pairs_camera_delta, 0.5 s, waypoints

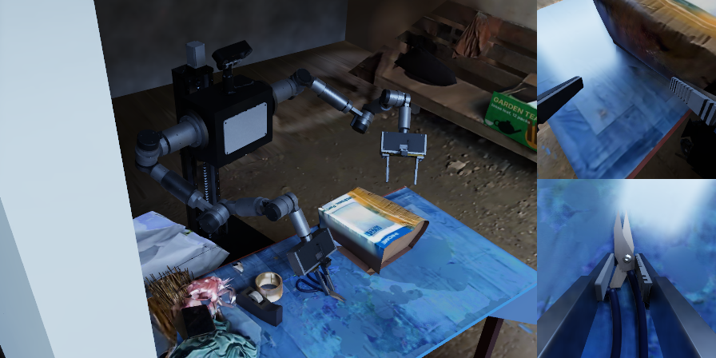R 188 342 1711, 40 90 16, -69 41 -60, 22. L 480 4 1991, -10 97 -21, -99 -8 11, 92. Base. Camera 1264, 0 -83 -56

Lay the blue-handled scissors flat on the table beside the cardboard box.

R: position x=+0 y=+0 z=+0 rotation rx=+0.2 ry=-0.1 rz=+0.3 grip=+17 | L: position x=+0 y=+0 z=+0 rotation rx=+0.1 ry=+0.0 rz=+0.0 grip=+1 | base forward=+0 left=+0 turn_left=+0.0
